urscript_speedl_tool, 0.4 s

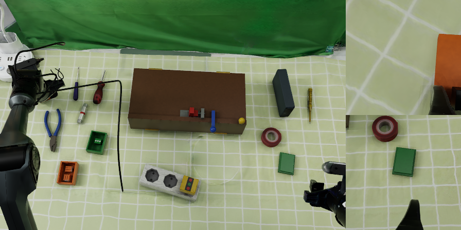R 355 849 212, 4 82 58, 100 0 -7, 58. L -390 1007 529, -15 94 30, 90 0 44, 34. Camera 1027, 0 91 42, 100 0 0

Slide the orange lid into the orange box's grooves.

speedl(in_tool([0.000, 0.000, 0.000, 0.00, 0.00, 0.00]), a=5) # right
rq_move(102) # right
speedl(in_tool([0.001, 0.001, -0.001, 0.00, -0.02, 0.01]), a=5) # left
rq_move(206) # left
